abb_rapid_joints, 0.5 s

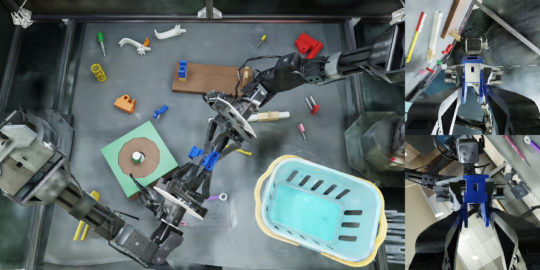R joints -20 18 32 100 69 -18, -56 -8 155, -76 63 -16, -24 -50 -83, 28. L joints -37 37 5 81 97 103, -76 6 153, 90 -43 -3, 26 50 83, 28. Camera -248 -5 862, 32 2 -95, 2 -100 -2
T_ROB_R: MoveAbsJ [-19.6,17.8,31.7,100.4,69.3,-18.2], vmax, fine, tool0;
T_ROB_R: g_MoveTo 28.0;
T_ROB_L: MoveAbsJ [-36.6,37.3,4.5,81.2,97.0,103.3], vmax, fine, tool0;
T_ROB_L: g_MoveTo 28.2;

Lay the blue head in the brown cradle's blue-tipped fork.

T_ROB_R: MoveAbsJ [-20.0,17.7,31.8,100.3,69.4,-18.1], vmax, fine, tool0;
T_ROB_R: g_MoveTo 43.0;
T_ROB_L: MoveAbsJ [-36.7,37.5,4.6,81.3,96.6,103.1], vmax, fine, tool0;
T_ROB_L: g_MoveTo 0.0;
